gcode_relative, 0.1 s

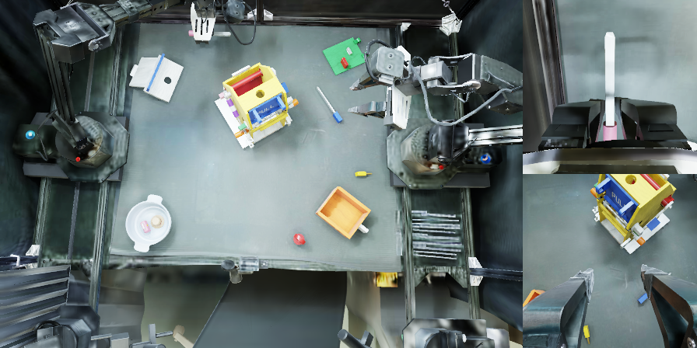R 32 -201 345, 7 70 -71, 99 -12 -1, 40. L 344 156 70, 6 -3 -100, -100 0 -6, 9. Camera -267 -11 1064, 19 0 -98, 2 -100 1

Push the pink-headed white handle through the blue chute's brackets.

T1 G91 G1 X0.0 Y-0.1 Z0.4 A-0.2 B0.0 C0.0 S38.9
T2 G91 G1 X2.0 Y-14.5 Z20.8 A-3.7 B-1.9 C1.1 S0.0
